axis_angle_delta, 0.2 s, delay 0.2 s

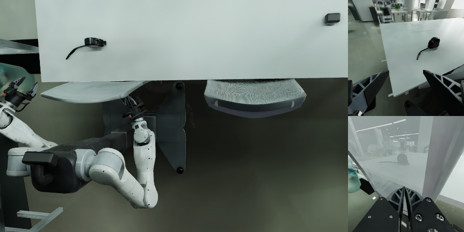R 270 -145 51, 83 48 -29, 50 -86 0, 0. L 360 397 148, 76 -33 -56, -39 -92 2, 80. Camera 322 -642 1306, -12 18 -98, -1 -98 -18

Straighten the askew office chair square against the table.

right position: -1.8 -0.9 0.5; rotation: -0.05 0.84 0.54 0.1; gripper: 4.0
